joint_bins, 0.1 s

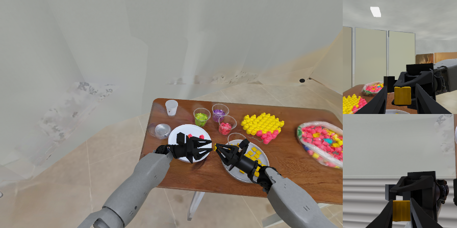R joints 8 -36 18 98 -117 -36 19, 507 -142 207, 58 81 12, 1 14 -99, 20. L joints 20 14 -41 -66 51 -26 75, 509 -107 217, -8 -89 45, -100 9 -1, 35. Torso joints -205. Base. Camera 157 58 819, 66 -2 -75, -2 -100 0

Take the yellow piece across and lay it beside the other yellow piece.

128 128 128 128 128 128 128 46 128 127 128 129 128 127 128 97 128 128 128 128
